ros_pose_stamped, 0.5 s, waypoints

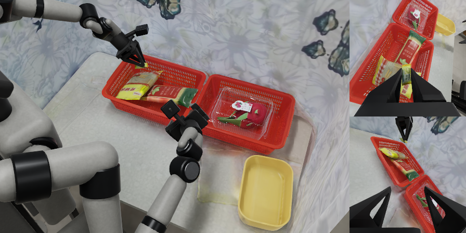R 439 -95 214, 48 77 -42, 82 -23 52, 77. L 508 186 203, 32 -62 -72, -70 -66 26, 20. Camera -68 -577 1101, 43 44 -79, 72 -69 0
right_pose: {position: {x: 0.4388, y: -0.0947, z: 0.2143}, orientation: {x: -0.577, y: -0.613, z: -0.528, w: 0.107}}
right_gripper: {position: 0.0775}
left_pose: {position: {x: 0.5077, y: 0.1860, z: 0.2029}, orientation: {x: 0.870, y: -0.323, z: 0.275, w: 0.252}}
left_gripper: {position: 0.0204}

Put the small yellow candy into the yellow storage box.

right_pose: {position: {x: 0.4256, y: -0.1456, z: 0.2146}, orientation: {x: -0.573, y: -0.512, z: -0.608, w: 0.198}}
right_gripper: {position: 0.0781}
left_pose: {position: {x: 0.4731, y: -0.0162, z: 0.2103}, orientation: {x: 0.819, y: -0.202, z: 0.291, w: 0.451}}
left_gripper: {position: 0.0153}
